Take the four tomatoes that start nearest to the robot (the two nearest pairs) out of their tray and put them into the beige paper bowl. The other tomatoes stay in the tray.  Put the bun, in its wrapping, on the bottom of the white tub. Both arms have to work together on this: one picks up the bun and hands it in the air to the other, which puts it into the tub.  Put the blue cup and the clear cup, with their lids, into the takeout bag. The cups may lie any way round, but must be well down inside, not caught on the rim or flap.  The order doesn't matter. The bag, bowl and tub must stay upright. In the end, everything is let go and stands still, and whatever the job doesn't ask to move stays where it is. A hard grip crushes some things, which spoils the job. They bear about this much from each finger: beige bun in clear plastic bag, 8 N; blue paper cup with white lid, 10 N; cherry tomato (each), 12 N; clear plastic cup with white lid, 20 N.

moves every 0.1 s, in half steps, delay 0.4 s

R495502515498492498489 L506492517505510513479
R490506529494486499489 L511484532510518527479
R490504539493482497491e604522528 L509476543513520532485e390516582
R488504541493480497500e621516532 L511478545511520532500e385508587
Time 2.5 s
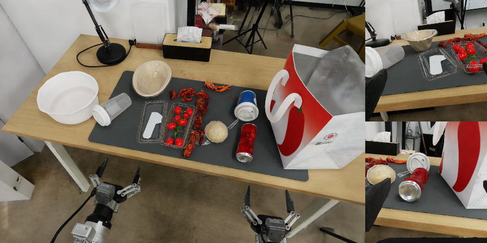C553 R556657315516498599598489484099e528658151 L451662337523502597597504477099e411660178

R484506542491478494500 L513480544511522532500
R484504542491480496500 L513480544513522532500
R490500543491480496500 L511482545513520532500
R490502543491480496500e572514554 L512482547513518532500
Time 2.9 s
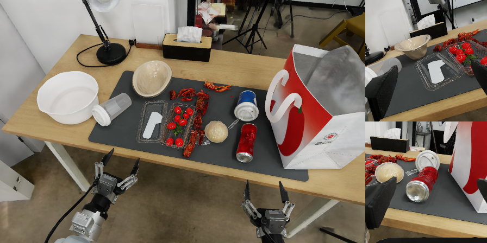C553 R554658321506502600599489494088e539661155 L453659343534501594592523467078e399662187

R493502544491480494500e573512558 L512482547515518532500
R488506543491480494500 L514482546515520532500
R490502543491480494500 L513484544515520532500
R490504543488480492500 L513484544515518532500
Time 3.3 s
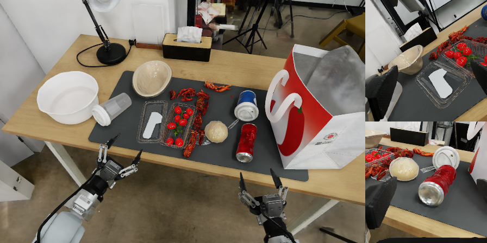C553 R550660329491510599599487511088e554665164 L456656352547503588578545456078e384663204

R492502542488482492500 L512486538515520532500
R490502541488482492500 L509486535515522532500
R488504541486482493500 L505488532514520530500
R490506541486482493500e569478576 L504488530514520530500
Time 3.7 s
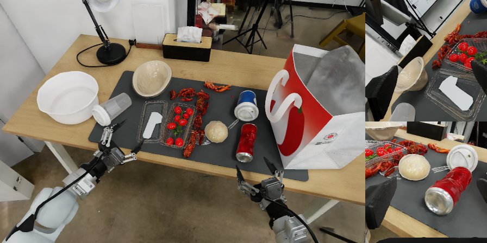C553 R547661338477518596595484526088e568666176 L459652361558507581558566453078e374660220

R490506539486482493500e569470576 L504490528512522530500
R492512538484484493500 L502490528514522530500
R490512539482484493500 L499490527514522530500
R490512539482484493500e551462579 L501492524514522528500
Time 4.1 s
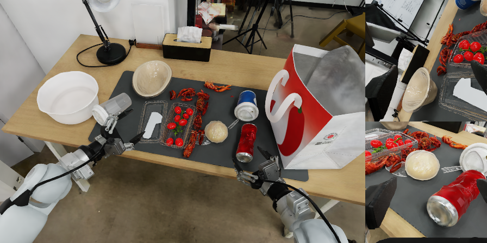C553 R544662345465528589590483540088e579665191 L461649367568512572535581453078e367654235

R493506534487486495500e549458568 L499488525514522528500
R495510527489490494500 L499490523514522530500
R495512524489490496500 L497488523514522530500
R495510524489490496500 L499488523514522528500
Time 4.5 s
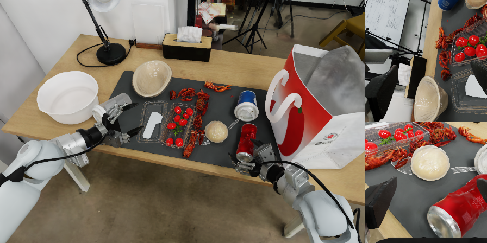C553 R541664352456540580583485553088e590660206 L463647371576521561509590458078e362647247

R497510525489492494500e531460551 L497488523514522528500
R495508524489492496500e531454551 L496488521514524528500
R499510523489492494500 L496488521514524528500
R497512523487490495500 L497488523514522528500
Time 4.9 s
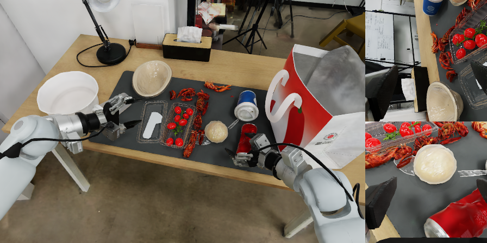C553 R539666357451548573578487561088e596654218 L463645375580532551483593468078e361641259

R497510523489492496500 L500488520511520524500
R500508520491494496500 L499488516510516518500e507468542
R499510515491494498500 L499492515509512514500e500468531
R499508515491494498500 L496498509504508511500
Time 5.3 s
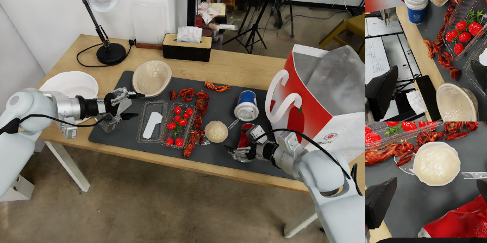C553 R537668361447555565573491567088e600647227 L463643378581544540460590483078e363636270

R499508515493496497500e510466531 L497498507501504506500
R495506513493496497500 L499498504503504504500
R501506514493496495500 L500498502503504504500e493480507
R502502510
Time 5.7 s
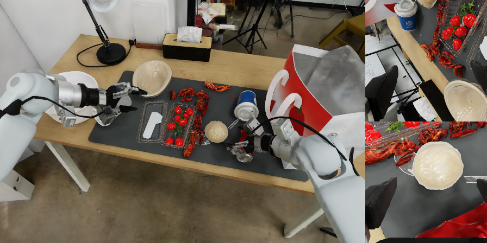C553 R536669365445560558569494572088e603640235 L463641381579552534447585494078e365631277

R501500504 L496498503
hold
hold
hold
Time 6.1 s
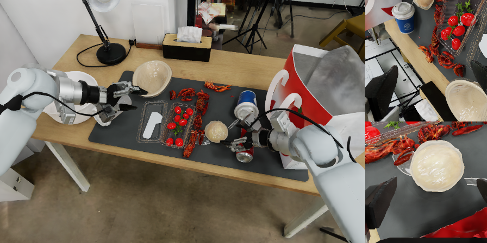C553 R535670367445564554567496574088e604635241 L463641381578553533444583496078e365629279

R486520513
R473536528498502502500
R461548539
R463550540e477506535
R472540530e488496529
R484524522502502500495
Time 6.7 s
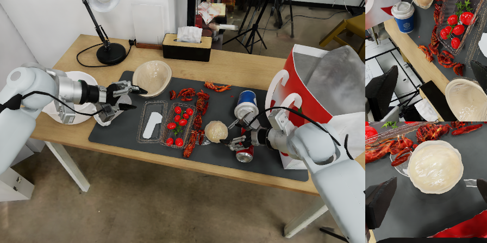C553 R534672369445564554567496574088e603635243 L463641381578554533444583496078e365628279

R486518519502502500495
R488514511500500500495e497494513
R495506503500500500495e502490508
R505498503500500498495
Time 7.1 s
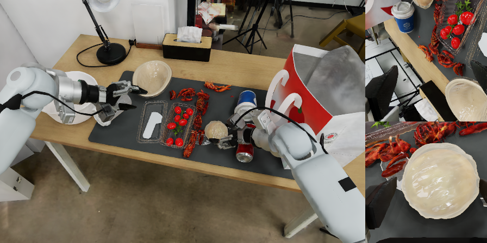C553 R527681376445564554568497574087e598637249 L463641381578554533444583496078e365628279

R507498503500500500495
R502498502500500500495
R500500502500500500495
R500500500500500500495
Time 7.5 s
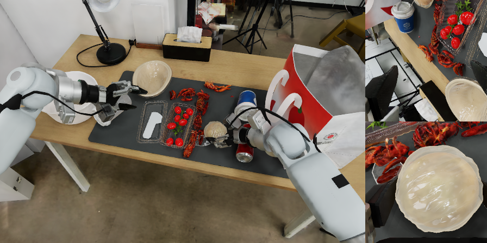C553 R525683377445563554568497573081e597637251 L463641381578554533444583496078e365628279

R502500500500500500495
R500500500500500500495
R500500500500500500495
R500500500500500500495
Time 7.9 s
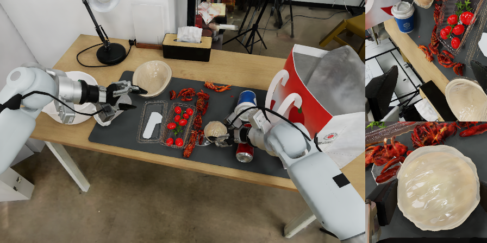C553 R525683378445563554568497573075e598636251 L463641381578554533444583496078e365628279

R500500500500500500495
R500500500500500500509
hold
hold
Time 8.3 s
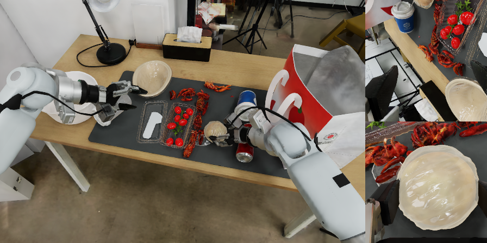C553 R525683378445563554568497573072e598636251 L463641381578554533444583496078e365628279

R494470499507496503500
R486438501511492504500
R458418507511486506500
R433410514511480506500
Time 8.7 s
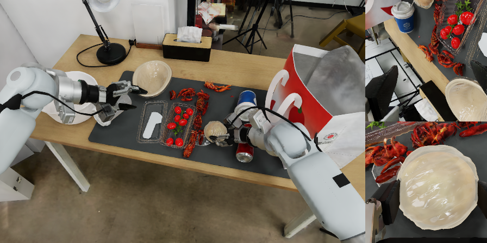C553 R525683378445563554568497573071e598636252 L463641381578554533444583496078e365628279

R426430515507480505500e487466548
R436454515504484501500e485464548
R442472514500486500500
R433474514500484500500
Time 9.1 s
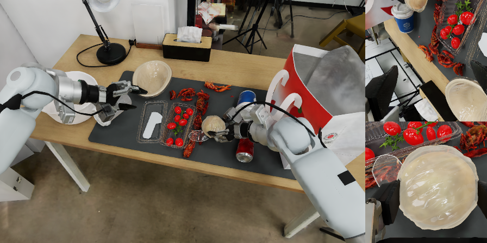C553 R520672378439559553563495578071e598634253 L463641381578554533444583496078e365628279

R432474516500484500500
R432474518498484500500
R438476517498486500500
R438476517498486500500e463462550
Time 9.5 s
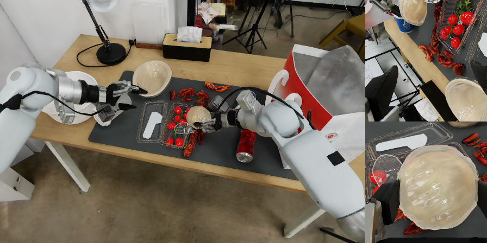C553 R507663380432557546553494585071e594628263 L463641381578554533444583496078e365628279

R438478515498484500500e460458551
R442480516498486498500
R466488513500492500500
R473490510500494500500
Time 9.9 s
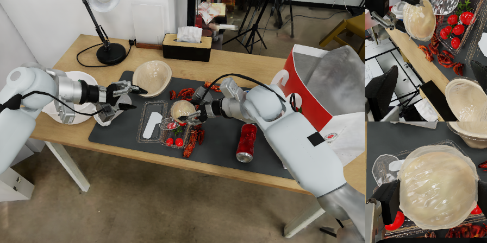C553 R493659383427557538543496590071e586624273 L463641381578554533444583496078e365628279

R473492508498492498500
R465486507498490500500e471470526
R473488510498494500500
R488496509500496498500
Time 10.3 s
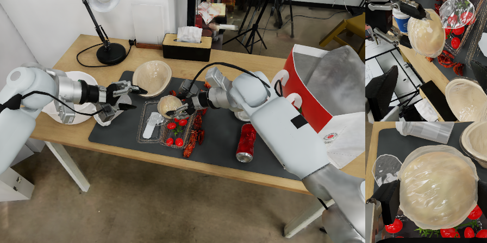C553 R483656385424558531536497593071e579618281 L463641381578554533444583496078e365628279

R484494503
R484494503500496500500
R484494503498496500500
R485494505498496500500e484478513
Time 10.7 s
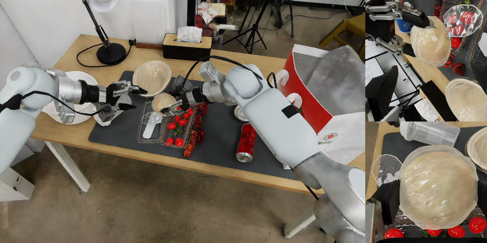C553 R478654386423558526531498595071e574615285 L463641381578554533444583496078e365628279

R487494505e488476511
R495496503
hold
hold
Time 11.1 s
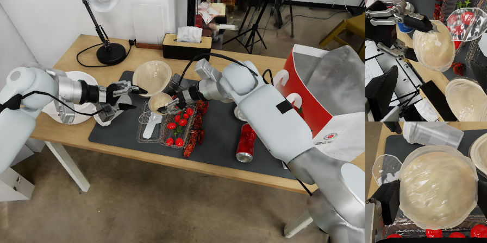C553 R475653387422558523528499596071e572613287 L463641381578554533444583496078e365628279

hold
hold
hold
hold
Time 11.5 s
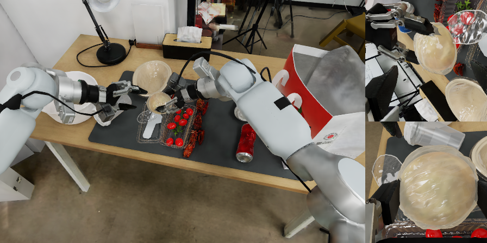C553 R474653387422558523528499596071e571611288 L463641381578554533444583496078e366629280

hold
L520518510
L541536518
L550542514
L528524508e509496512
L522518510e502486512
L521518512
L526518509
L524514507
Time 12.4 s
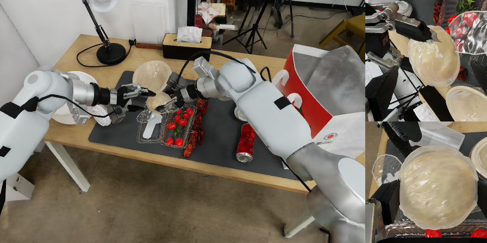C553 R474653387422558523527499596071e571610288 L470647384578553533444583497078e370632283

L513508505e500486510
L511506504500500500495e496478509
L507508507500500502495
L513508505500500500495
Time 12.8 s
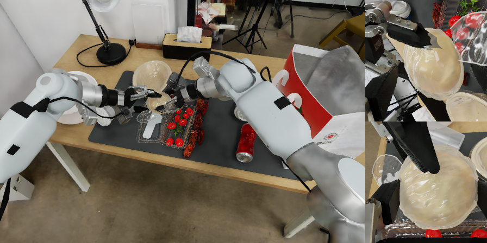C553 R474653387422558523527499596071e571610288 L474650386578554533444583496078e371631285

L515508505500500500495
L515508503500500500495e502486510
L511506502500500500495e495480507
L502504502498500502495
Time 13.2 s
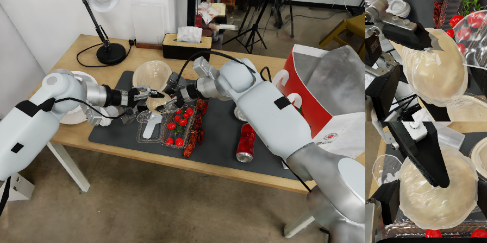C553 R474653387422558523527499596071e571610288 L476651387578554533444583497074e371629286

L500500502498500500495
L500500502500500500495
L502502500500500500495
L502500498500500500495
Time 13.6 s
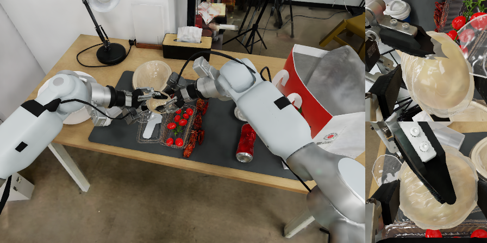C553 R474653387422558523527499596071e571610288 L478653387578554533444583497068e371627287

L502500498500500500495
L504500497500500500495
L504500497500500500495
L504500497500502500495
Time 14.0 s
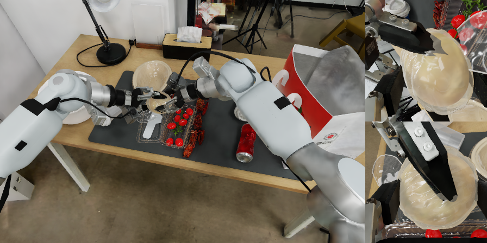C553 R474653387422558523528499596071e571610288 L478652388577554533444583496062e371627288

L502500498500502500509
hold
hold
hold
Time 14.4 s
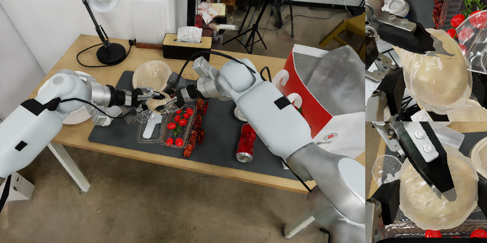C553 R474653387422558523528499596071e571610288 L478653388577554533444583496059e371627288

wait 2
R500500500500498500516
R500500500500498500516
R500502502500500500512
R504504501 L496498503
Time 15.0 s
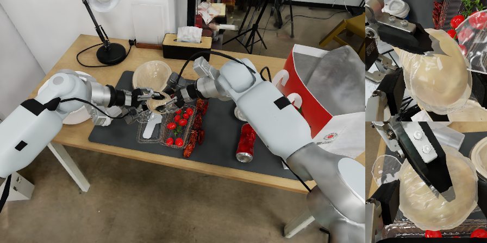C553 R474653387422558523528499596071e570610288 L478653388577554533444582496059e371627288

R504504501 L496498503
R502504500 L496498503
R502504500
R529498492500510500500 L473500510498494500500
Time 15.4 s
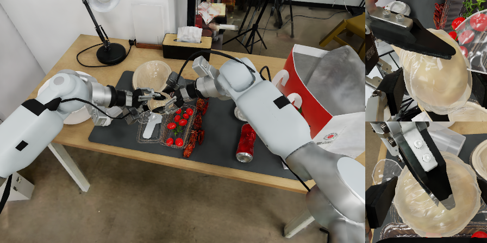C553 R473652387422558522527499596086e570610288 L479653387578554532444583496059e371627288

R554492485502522500500 L450500516496490501500
R567490476502528502500 L433500522495488503500
R555490468502528502500 L429502523495486503500
R552496473502528498500 L428498525494486501500e474470485
R553496479501528494500e556496454 L427494523494486501500e475470487
